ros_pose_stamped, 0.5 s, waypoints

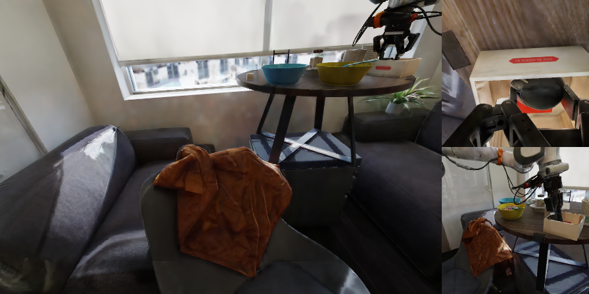R 551 -484 59, -1 -21 -98, 100 -9 1, 49. Camera 191 530 144, 77 -42 -49, -50 -86 -5
pose: {position: {x: 0.5510, y: -0.4842, z: 0.0591}, orientation: {x: 0.735, y: 0.669, z: -0.073, w: 0.076}}
gripper: {position: 0.0491}

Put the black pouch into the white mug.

pose: {position: {x: 0.5664, y: -0.4838, z: 0.1454}, orientation: {x: 0.628, y: 0.770, z: -0.067, w: 0.089}}
gripper: {position: 0.0091}
